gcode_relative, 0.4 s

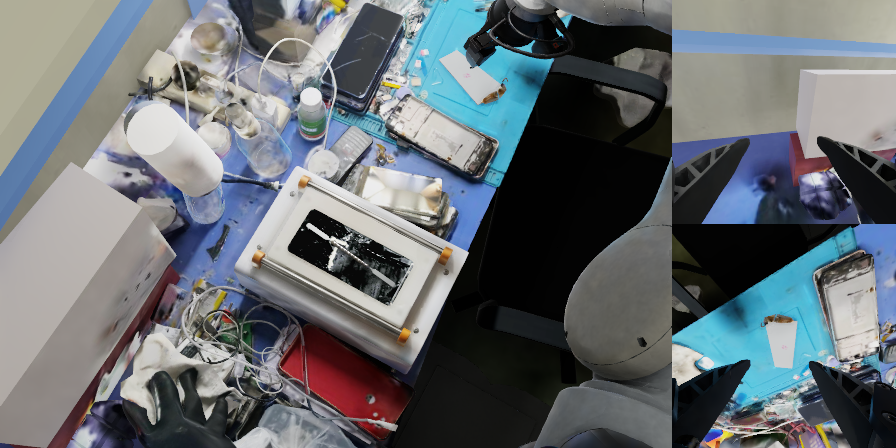R 243 -685 106, 16 -8 -98, 47 88 0, 75. L 455 192 222, 95 -17 -26, -17 -99 2, 82. Camera 176 3 1012, 16 -32 -93, -89 -45 0

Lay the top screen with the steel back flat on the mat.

M2
